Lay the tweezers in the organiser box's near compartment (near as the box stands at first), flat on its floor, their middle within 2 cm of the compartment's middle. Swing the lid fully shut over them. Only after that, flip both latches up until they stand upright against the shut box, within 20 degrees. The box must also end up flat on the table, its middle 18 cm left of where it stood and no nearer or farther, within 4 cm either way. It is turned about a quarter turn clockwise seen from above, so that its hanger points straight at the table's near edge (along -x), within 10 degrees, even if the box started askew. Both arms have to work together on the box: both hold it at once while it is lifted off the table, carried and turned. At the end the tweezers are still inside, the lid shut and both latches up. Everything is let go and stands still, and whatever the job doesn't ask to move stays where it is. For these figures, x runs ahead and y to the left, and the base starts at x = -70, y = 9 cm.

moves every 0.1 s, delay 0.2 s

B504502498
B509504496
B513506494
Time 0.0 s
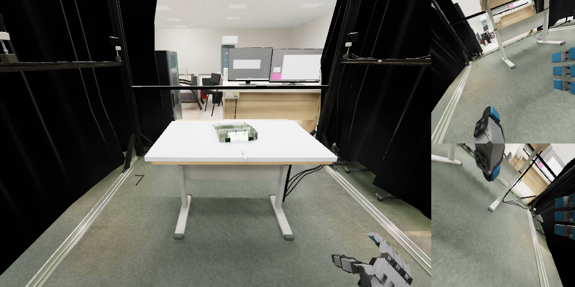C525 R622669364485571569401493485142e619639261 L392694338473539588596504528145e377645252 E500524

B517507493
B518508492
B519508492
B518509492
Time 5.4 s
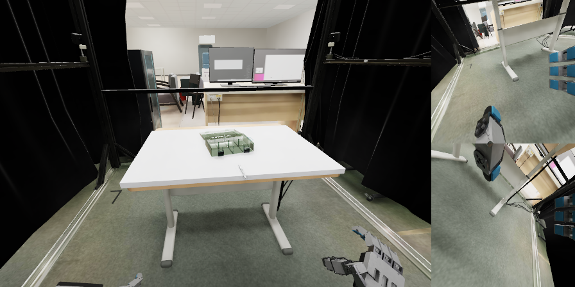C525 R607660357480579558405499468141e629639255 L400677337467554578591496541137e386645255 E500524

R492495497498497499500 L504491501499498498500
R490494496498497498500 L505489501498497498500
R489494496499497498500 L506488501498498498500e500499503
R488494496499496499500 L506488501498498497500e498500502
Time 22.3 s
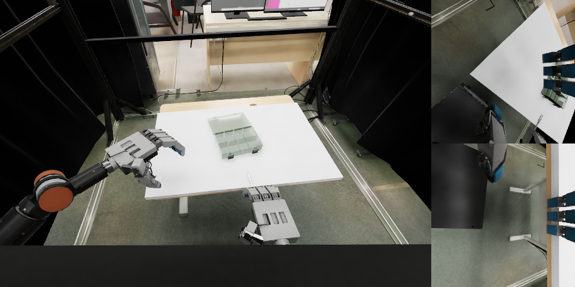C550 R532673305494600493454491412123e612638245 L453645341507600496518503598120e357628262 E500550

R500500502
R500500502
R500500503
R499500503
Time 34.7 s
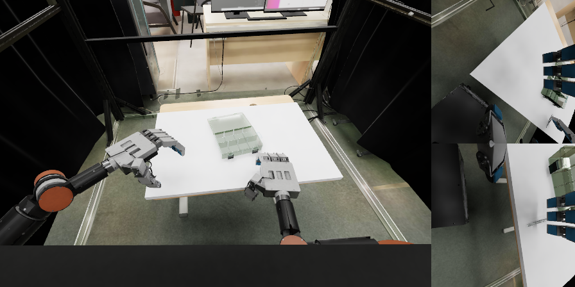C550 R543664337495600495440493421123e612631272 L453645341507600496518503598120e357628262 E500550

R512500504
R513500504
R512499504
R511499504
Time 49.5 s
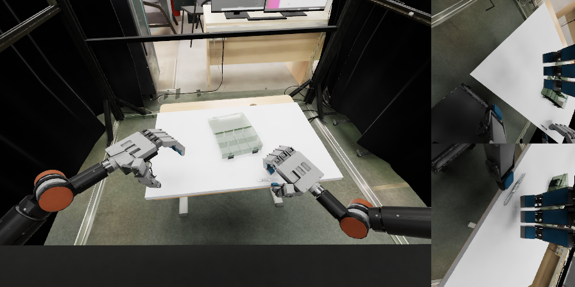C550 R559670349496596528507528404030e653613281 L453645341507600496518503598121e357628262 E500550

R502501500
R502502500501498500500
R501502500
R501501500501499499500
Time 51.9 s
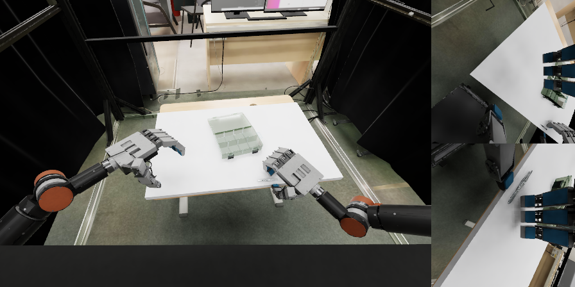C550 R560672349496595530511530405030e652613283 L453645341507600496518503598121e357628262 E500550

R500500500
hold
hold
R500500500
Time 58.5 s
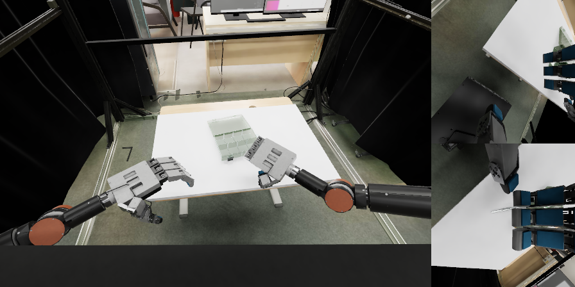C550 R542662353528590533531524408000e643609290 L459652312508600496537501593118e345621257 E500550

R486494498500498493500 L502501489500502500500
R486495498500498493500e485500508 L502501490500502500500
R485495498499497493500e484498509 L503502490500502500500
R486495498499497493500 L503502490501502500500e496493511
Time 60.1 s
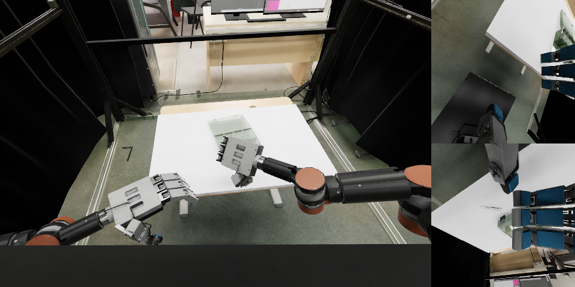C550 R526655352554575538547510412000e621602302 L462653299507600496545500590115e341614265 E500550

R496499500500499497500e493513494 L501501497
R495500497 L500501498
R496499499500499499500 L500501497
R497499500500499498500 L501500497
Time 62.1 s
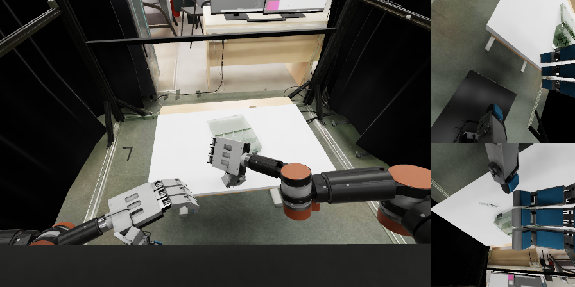C550 R521653351561568540551505414000e612602302 L463654295507600496548500588115e342608274 E500550

hold
hold
hold
hold
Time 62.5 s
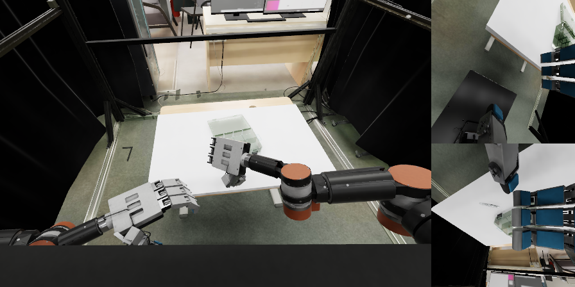C550 R521653351561568540551505414000e612602302 L463654295508600496547500588115e342608274 E500550

hold
R504502499500506505514
R508504499500512509511
R509506497499513510517
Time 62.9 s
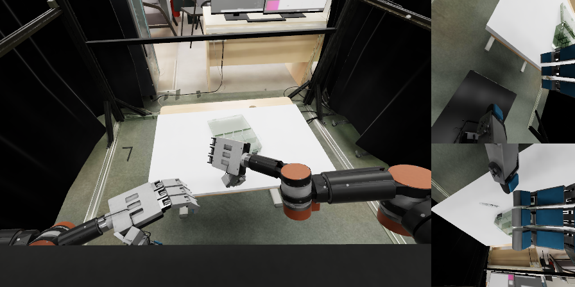C550 R522653352560571536545507411007e613606300 L463654295508600496547500588115e342608274 E500550

R510505497499513510512
R510505498499514510517
R510505498499514510513e500525477
R509505497500514510517e499522477
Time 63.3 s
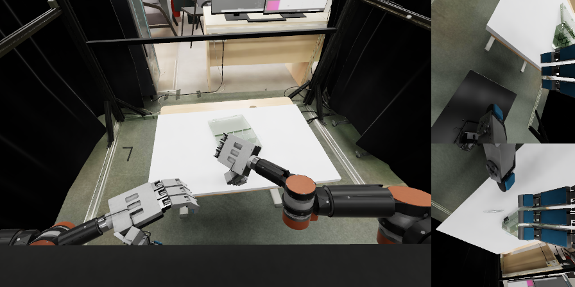C550 R526654351555580525526512404026e614615292 L463654295507600496547500588115e342608275 E500550

R509505497499514511513
R510505498499513510517
R510505498500513510513
R509505497500513510517
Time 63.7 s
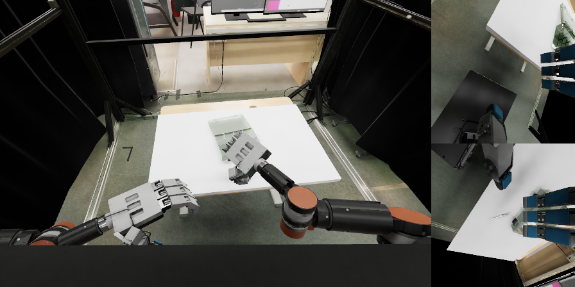C550 R530656350545588513503513401047e614622284 L463654295507600496547500588115e342608275 E500550

R510505497499514510513
R510504498499514510518
R509504498499513510514
R509505497499513510518
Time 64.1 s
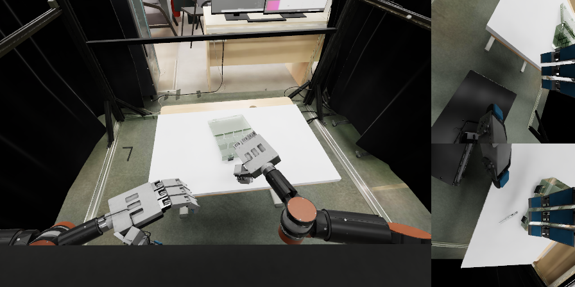C550 R534657349532594504480511403070e612627277 L463654295507600496547500588115e342608275 E500550

R510505498499514509513
R509504498500514509517
R509504498500513510513
R509505497499513510518e496503494
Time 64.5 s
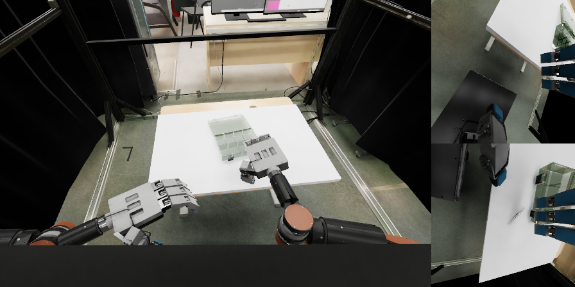C550 R539658349518598498458506409092e610630272 L463654295507600496547500588115e342608275 E500550

R509504497499513510514e495502496
R505502499500507505506
R504504499500506504513
R505505499500508506513
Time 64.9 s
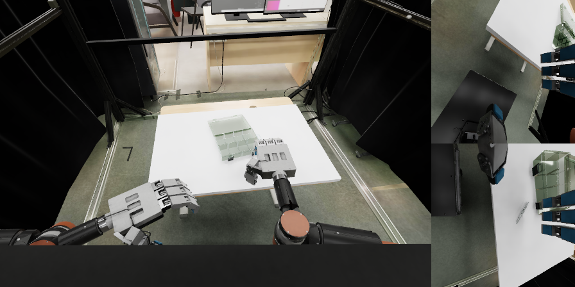C550 R542660348505600496444499417109e608631269 L463654295507600496547500588115e342608275 E500550

R505505499499507505506
R504504499499505504500
R502505499500503502500
R501506500e502498505
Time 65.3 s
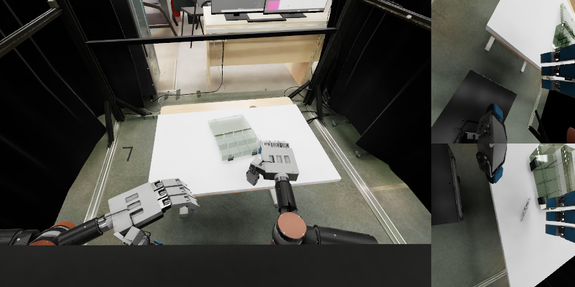C550 R544662348496600495436494424120e607632268 L463654295507600496547500588115e342608275 E500550

R500505500e503498507
R501504501
R501504500
R500504500
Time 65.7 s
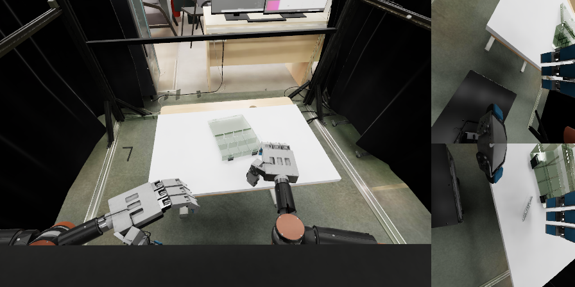C550 R544664348496600495435494424120e607632268 L463654295507600496547500588115e342608275 E500550

R500504500
R500503500
R500503500500501501500
R500503500
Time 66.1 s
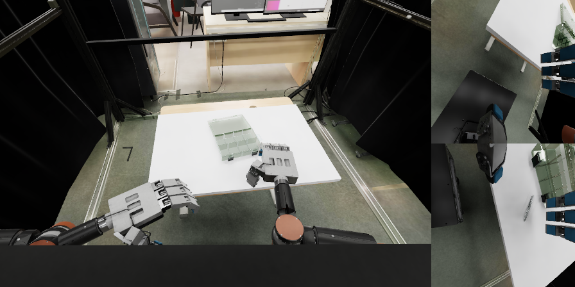C550 R544665348496600495435494424120e607632268 L463654295507600496547500588115e342608275 E500550

R500503499e503498506
R500503499e503497507
R501502501
R501502501
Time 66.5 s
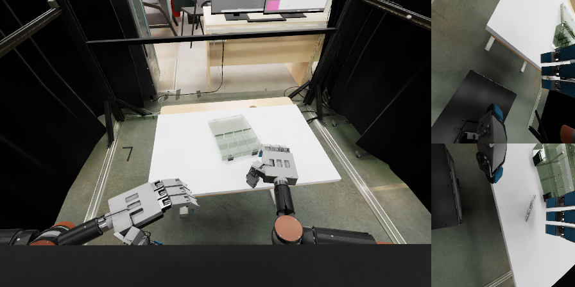C550 R544666347495600495434493425120e607631269 L463654295507600496547500588115e342608275 E500550

R500503500
R500503500
R500503500
R500503500
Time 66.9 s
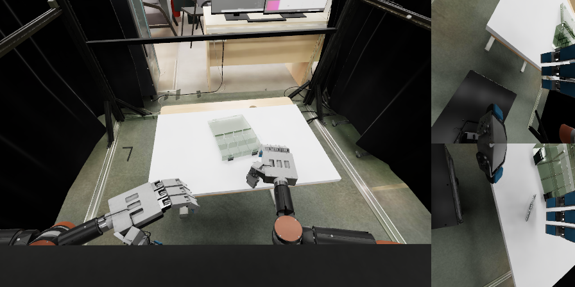C550 R544667348495600495434493425120e607631270 L463654295507600496547500588115e342608275 E500550

hold
hold
hold
hold
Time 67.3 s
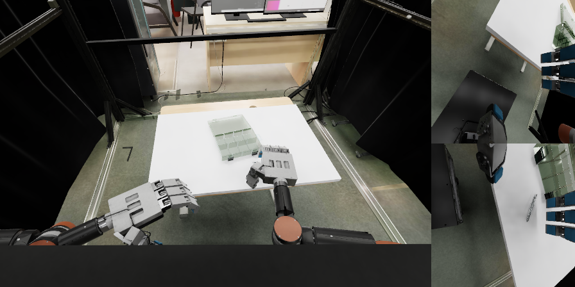C550 R544668348495600495434493425120e608631269 L463654295507600496547500588115e342608275 E500550

hold
R501503500
R501505499
R501505499
R500505500
R500504500
R500503500
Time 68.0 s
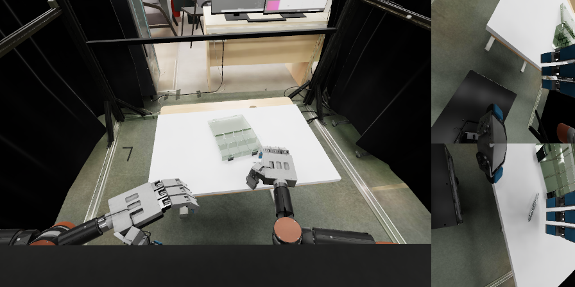C550 R545670347495600495434493425120e608631269 L463654295507600496547500588115e342608275 E500550

R501503500
R501503500
R500503500
R500503499e500498505
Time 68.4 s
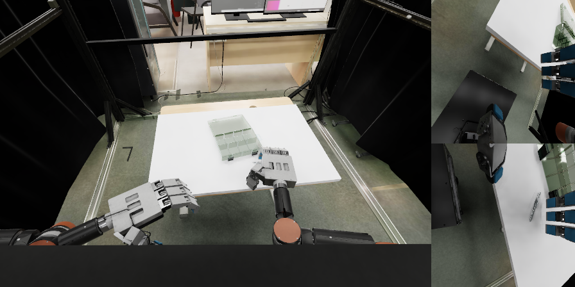C550 R545671347495600495434493425120e608631269 L463654295507600496547500588115e342608275 E500550

R500503499e500498506
R500502501500501500500
R500502500
R500502500
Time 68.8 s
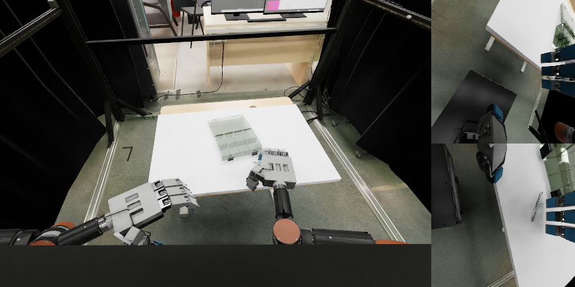C550 R545672347495600495434493425120e608631270 L463654295507600496547500588115e342608275 E500550

R501503500
R501503500
R500503500
R500502500
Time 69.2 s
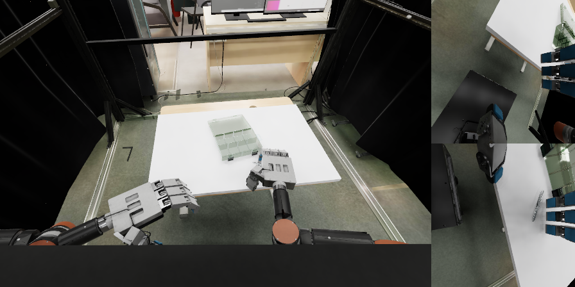C550 R545673347495600495434493425120e608631270 L463654295507600496547500588115e342608275 E500550

R500502500
hold
hold
hold
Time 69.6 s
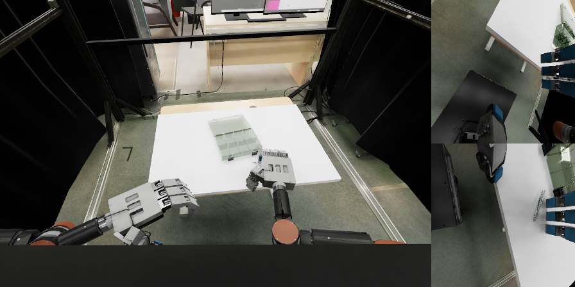C550 R545674347495600495434493425120e608631269 L463654295507600496547500588115e342608275 E500550

hold
R499501494500498500500
R497501488500495500500
R499502491500496500500
R503501492500494500500
R505500489500490500500
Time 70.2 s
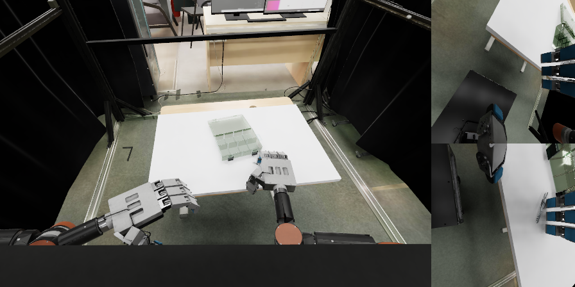C550 R544674344495600495437493422120e612632269 L463654295507600496547500588115e342608275 E500550

R505501492500492500500
R506502492500493500500
R507501490500491500500
R507501492500493499500
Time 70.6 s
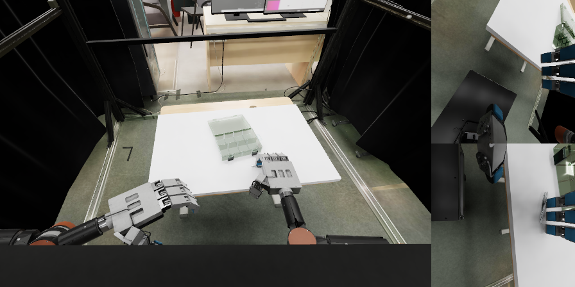C550 R546674340495600494448493415120e620632268 L463654295507600496547500588115e342608275 E500550

R505501492
R503500488
R502501487
R501501487
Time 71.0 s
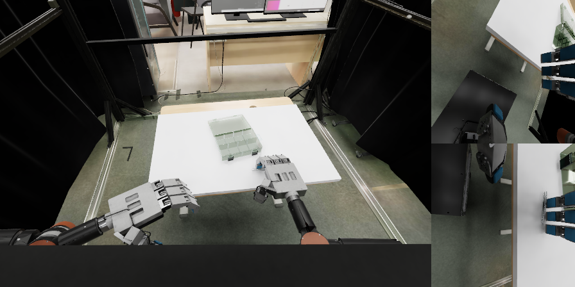C550 R548674336496600494453493412120e626632266 L463654295507600496547500588115e342608275 E500550

R501501487
R502501487
R502500486
R501500486
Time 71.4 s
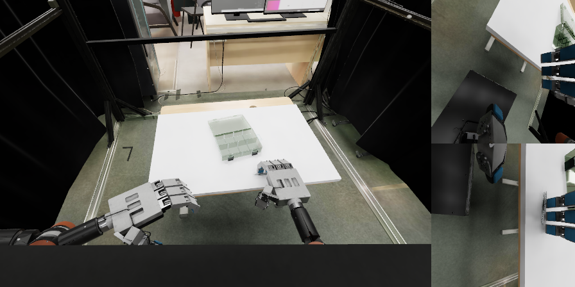C550 R548674330496600494453493412120e627633263 L463654295507600496547500588115e342608275 E500550

R501501487
R502501487
R502501486
R501501487
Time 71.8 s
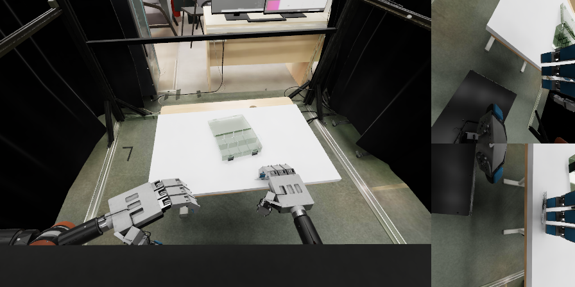C550 R549674324496600494453493412120e628634260 L463654295507600496547500588115e342608275 E500550

R500499496
R500496505
R501492508501498500500
R503490508502496500500
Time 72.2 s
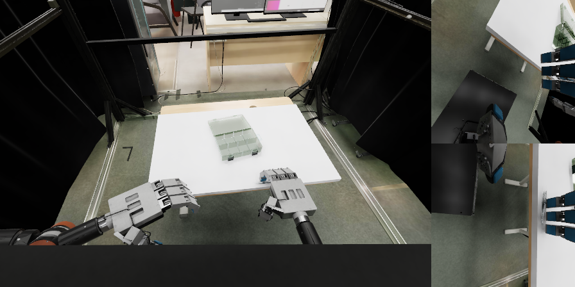C550 R549673322496600494453493412120e630634259 L463654295507600496547500588115e342608275 E500550

R508495508505493499500
R512499507507490499500
R511500510506490498481
R508500513506492498481
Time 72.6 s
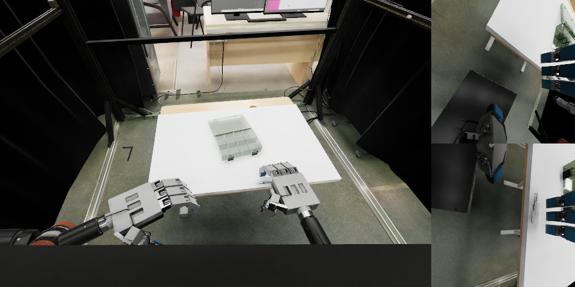C550 R552670326497600501465500406112e637630262 L463654295507600496547500588115e342608275 E500550

R507500514506492498500
R505501510504494498500
R503500511504495499477
R502500513504494499477
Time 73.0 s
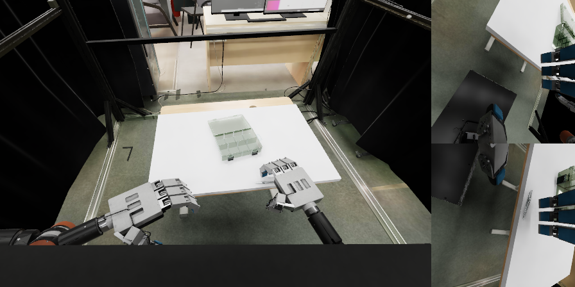C550 R554670330499600508474507404099e644626265 L463654295507600496547500588115e342608275 E500550

R503500514505494498500
R502499514505494499500
R501501513504493499477
R500502513505493498477
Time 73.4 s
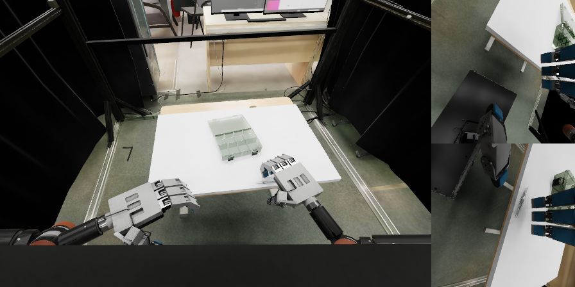C550 R554670336498599514484514402075e647623270 L463654295507600496547500588115e342608275 E500550

R500502512505495498500
R500502511504495499500
R500502508503496499500
R500502508503496499481
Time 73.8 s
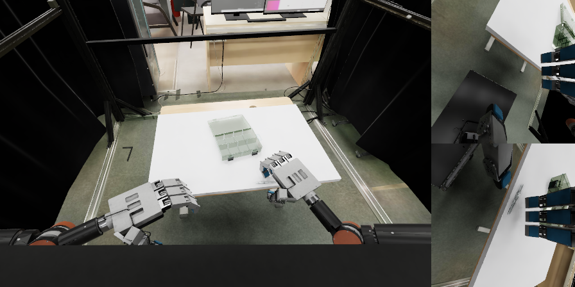C550 R554671340498598520493520402050e648620274 L463654295507600496547500588115e342608275 E500550

R499503507502496499481
R500503507502497499500
R499503506503497500500
R499503505503497499500
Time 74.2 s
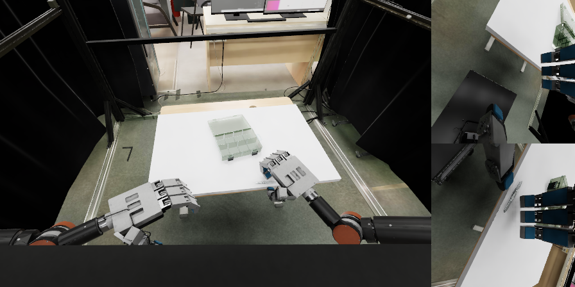C550 R554672343498597523499523403030e648618277 L463654295507600496547500588115e342608275 E500550

R499502504502497499500
R499502505
R499502505501498500500
R500502502502497500500
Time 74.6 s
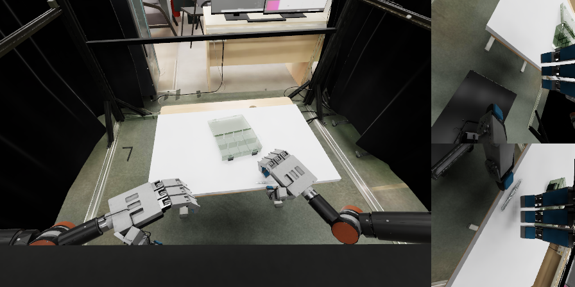C550 R553673345498596526503526404030e647617279 L463654295507600496547500588115e342608275 E500550

R501503500502497499500
R501503500502498499500
R501503500
R501503499501498500500
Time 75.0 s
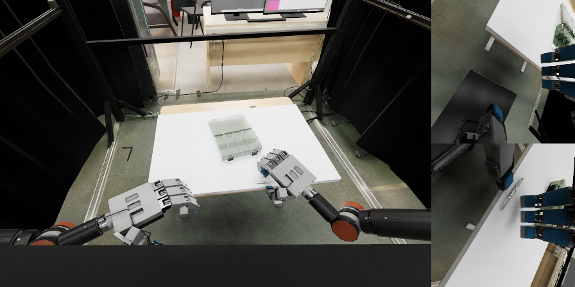C550 R553674346497596529507529405030e647616280 L463654295507600496547500588115e342608275 E500550

R501502499501497500500
R501502501502498499500
R501502501
R500502500
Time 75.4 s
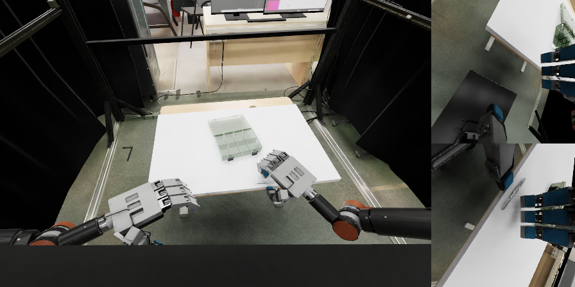C550 R554675345497595531510531405030e647616281 L463654295507600496547500588115e342608275 E500550

R500502499
R500502499
R500503499
R500503499
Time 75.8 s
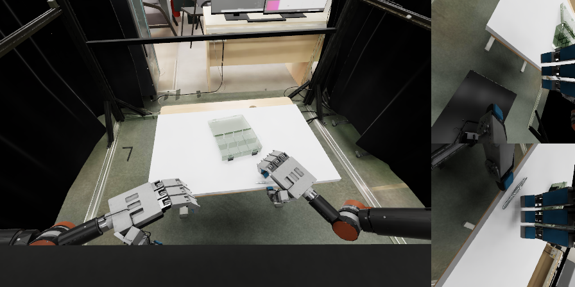C550 R554675345497595531510531405030e646616281 L463654295507600496547500588115e342608275 E500550

R500502499
R500502500
hold
hold
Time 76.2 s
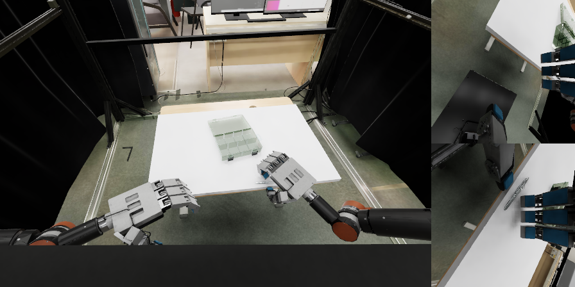C550 R554676345497595531510531405030e646616280 L463654295507600496547500588115e342608275 E500550

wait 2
R499500500
R498500499
R498500499
R498500500
R497500500
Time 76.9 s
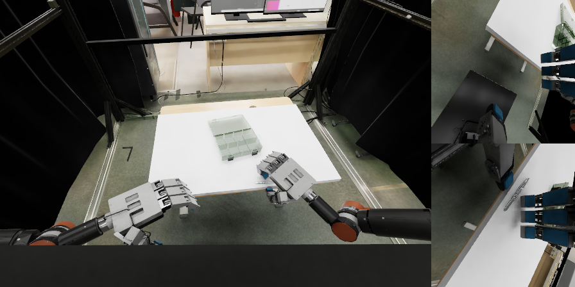C550 R553676345497595531510531406030e646617281 L463654295507600496547500588115e342608275 E500550

R497500500
R498500500
R498500500
R499501501
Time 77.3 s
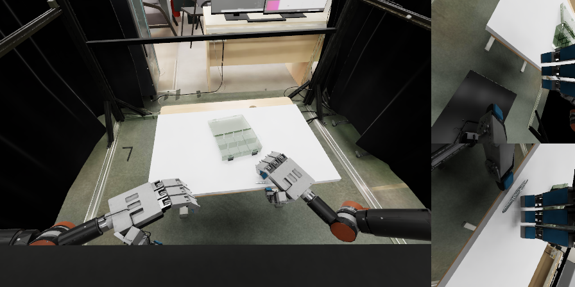C550 R552676345497595531510531406030e645617281 L463654295507600496547500588115e342608275 E500550

R500501502
R500500502
R499500502
R499500503
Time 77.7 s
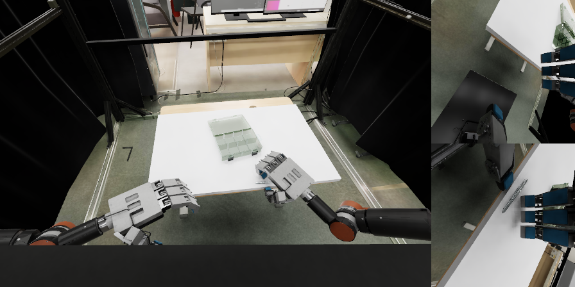C550 R552676345497595531510531405030e645617281 L463654295507600496547500588115e342608275 E500550

R500500503
R500500502
R500500502
R500500503
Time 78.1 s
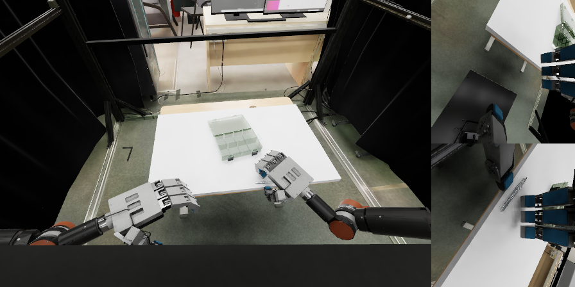C550 R552676346496595531510531405030e644617281 L463654295507600496547500588115e342608275 E500550

R500500500
R500500500
hold
hold
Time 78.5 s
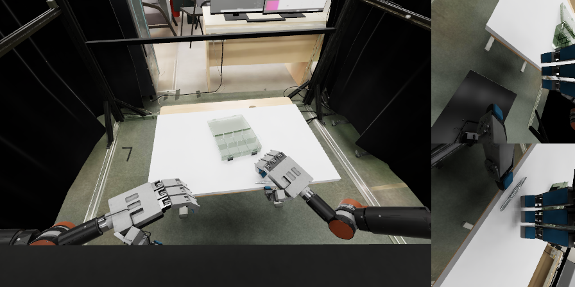C550 R552676346497595531510531405031e644617282 L463654295507600496547500588115e342608275 E500550

R500500499
R500501498
R500502498
R500501498
R500501499
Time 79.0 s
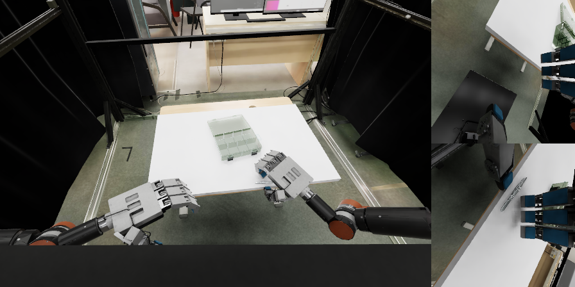C550 R552676346497595531510531405031e644617281 L463654295507600496547500588115e342608275 E500550

R500502500
R500503500
R500503499
R500500500
